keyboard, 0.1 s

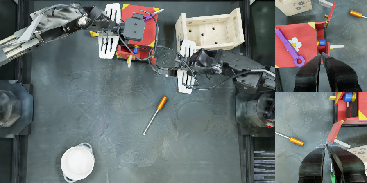R 110 778 119, -47 88 5, 10 0 99, 0. L -23 739 200, 49 87 -6, -13 0 -99, 0. Camera 952, 2 100 7, 100 -2 0

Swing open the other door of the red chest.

R> d1 r2 L> d1 f4 s1
